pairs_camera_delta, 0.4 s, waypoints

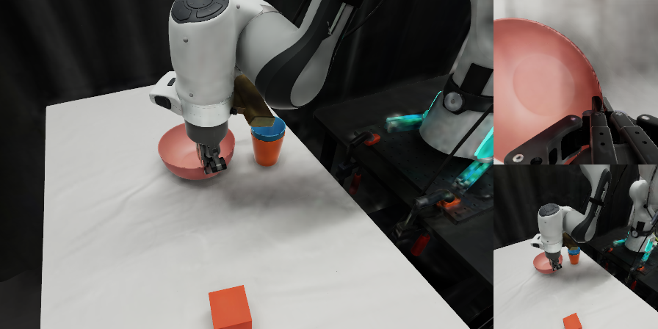R -77 6 667, -6 59 81, 41 75 -52, 4. Camera 522, 0 -73 -68

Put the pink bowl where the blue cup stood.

position x=-5 y=+0 z=+1 rotation rx=+1.3 ry=-0.9 rz=+1.4 grip=-4
